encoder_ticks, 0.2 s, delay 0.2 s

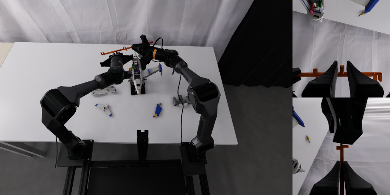R joints 15 111 -86 -83 -34 -15, 463 29 292, 53 82 -22, 13 18 97, 7. L joints -43 96 -68 78 44 70, 434 120 262, 91 13 -40, -21 97 -14, 17. Camera -191 -29 918, 49 -1 -87, 2 -100 2
2219,3309,1071,1101,1658,1874,7,1557,3135,1273,2940,2548,2847,17

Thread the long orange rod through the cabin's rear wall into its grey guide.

2219,3309,1071,1101,1657,1874,0,1557,3135,1273,2940,2548,2847,17
